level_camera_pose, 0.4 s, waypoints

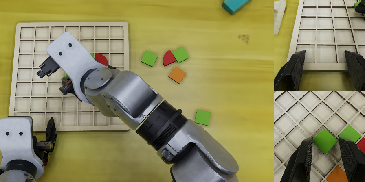R -115 673 249, -44 77 46, 71 -1 70, 33. L -181 689 165, 0 55 84, 100 0 0, 53. Camera 705, 0 95 31, 100 0 0
R471668312456577546571499570033 L455672291500555584600500500053

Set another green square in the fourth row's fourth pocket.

R470668313455577546571500570026 L455676288501561579600501498053
